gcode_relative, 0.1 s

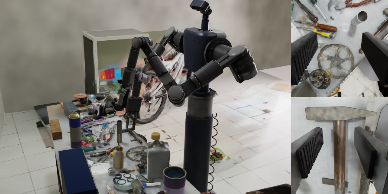R 458 -56 45, 17 -3 -99, -98 -11 -16, 39. L 554 127 290, 20 -15 -97, -68 -73 -3, 55. Camera 994 1675 901, -32 -88 -34, -94 35 0

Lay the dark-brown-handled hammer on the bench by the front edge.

T1 G91 G1 X-2.0 Y-4.4 Z22.5 A0.0 B0.0 C0.0 S56.6
T2 G91 G1 X0.0 Y0.0 Z0.0 A0.0 B0.0 C0.0 S56.5
